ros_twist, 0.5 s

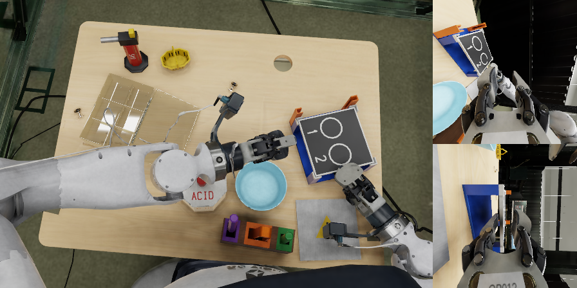R 373 -210 73, 74 68 -2, 1 1 100, 28. L 393 -72 201, 39 -90 -20, -10 -25 96, 31. Camera 125 50 1030, 29 2 -96, 8 -100 0

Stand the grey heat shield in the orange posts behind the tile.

right_twist: {linear: {x: -0.043, y: -0.001, z: 0.060}, angular: {x: 0.09, y: 0.52, z: 0.03}}
right_gripper: {position: 0.028}
left_twist: {linear: {x: 0.000, y: 0.000, z: 0.000}, angular: {x: 0.00, y: 0.00, z: 0.00}}
left_gripper: {position: 0.032}
